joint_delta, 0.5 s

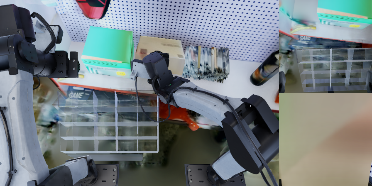R joints 37 97 56 4 29 -65, 410 -21 148, 86 4 -52, 52 -7 85, 72. L joints 12 77 98 -83 7 11, 279 270 320, 48 -2 -88, -1 -100 1, 95. Camera -30 34 798, 42 1 -91, 0 -100 -2

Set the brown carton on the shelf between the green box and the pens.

R468582491545428502513 L500500500500500500501
